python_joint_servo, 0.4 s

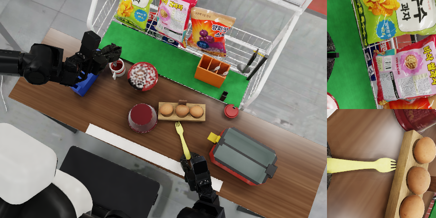R joints 36 -31 -20 -120 -3 31 47, 315 -328 34, 52 44 -73, 64 -77 -1, 21. L joints -73 44 -96 -108 100 10 50, 564 64 167, 74 -21 -64, -28 -96 0, 6. Camera 175 -279 1249, 22 9 -97, 39 -92 0
right.servo_j([0.632, -0.533, -0.346, -2.088, -0.060, 0.542, 0.828])
right.gripper.move(0.021)
left.servo_j([-1.273, 0.776, -1.673, -1.886, 1.740, 0.178, 0.868])
left.gripper.move(0.006)

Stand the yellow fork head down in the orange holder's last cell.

right.servo_j([0.691, -0.563, -0.444, -2.278, -0.063, 0.654, 0.865])
right.gripper.move(0.007)
left.servo_j([-1.207, 0.747, -1.710, -1.824, 1.671, 0.122, 0.833])
left.gripper.move(0.000)
